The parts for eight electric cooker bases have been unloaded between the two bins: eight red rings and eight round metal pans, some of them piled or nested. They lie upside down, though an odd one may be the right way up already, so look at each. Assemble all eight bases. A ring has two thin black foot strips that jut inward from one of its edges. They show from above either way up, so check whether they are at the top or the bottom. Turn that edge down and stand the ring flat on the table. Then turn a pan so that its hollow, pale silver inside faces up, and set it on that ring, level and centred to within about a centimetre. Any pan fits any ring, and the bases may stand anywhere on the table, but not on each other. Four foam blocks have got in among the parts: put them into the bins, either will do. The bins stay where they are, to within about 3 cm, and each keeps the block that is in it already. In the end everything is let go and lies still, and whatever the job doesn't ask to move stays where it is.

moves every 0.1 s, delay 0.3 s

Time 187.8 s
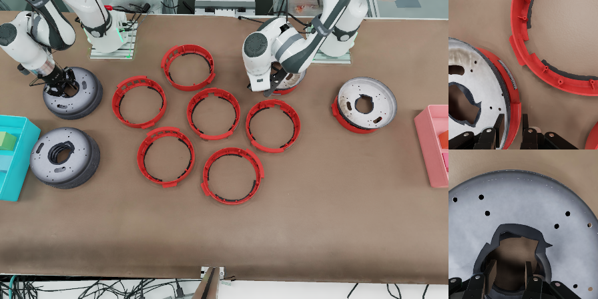C571 R332756407503600504557495582039e352594465 L534742408517596524435529430025e601602443

R575445451498510477540 L483418454496513537500
R573452453500510476540 L481423452494513537500
R571456454501510476540 L477426450492513537500
R569459454502509476540 L473427449491512537500
R569463455504508477540 L470428447489511538500
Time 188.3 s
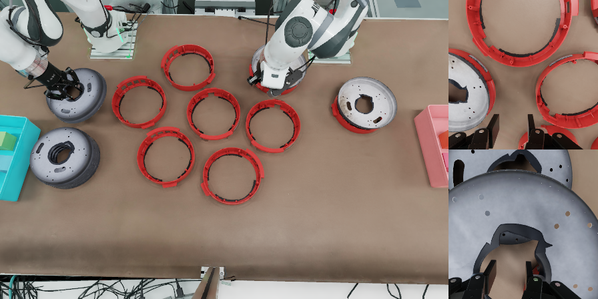C571 R354736390525597500563483576039e351594479 L526711391481595524420499440038e609596455

R569466455505507478540 L468428445488511538500
R570468456505507478540 L465431444485510539500
R571469456505506478540 L462433442484509540500
R573469459506506477540 L458441442482508540500
R573467461506506477540 L456447443480506540500
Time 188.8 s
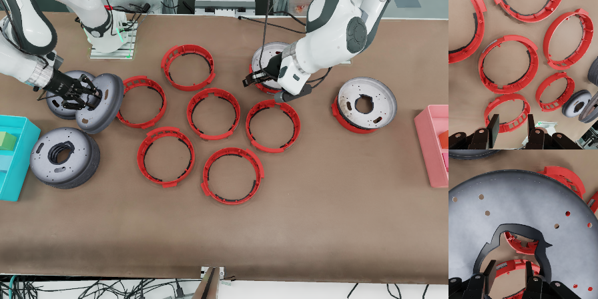C571 R383723374554584497564461567039e352594471 L515684371442579520423455454038e612596455

R575466463507506476540 L451457448480504538500
R577465466507505475540 L447465452480501535500
R580464471508505472540 L451480464485499524500
R582464474509505471540 L456492473490498515500
R581465480510504468540 L471496481494497508500
